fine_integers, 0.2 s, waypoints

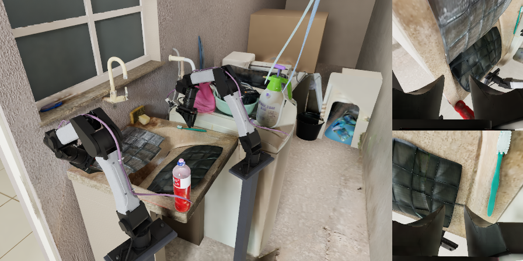R 387 -284 68, 1 32 -95, 37 -88 -30, 32. L 366 240 95, 25 -65 -71, 10 -72 69, 43. Camera -551 606 795, 61 -61 -51, -71 -71 0
38710,-28363,6822,-27695,-5319,-1008,3211,36579,23955,9533,23689,2395,2485,4317

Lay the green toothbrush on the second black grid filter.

40505,-31087,7151,-29158,-6722,-957,2644,36581,23950,9543,23690,2371,2506,4376
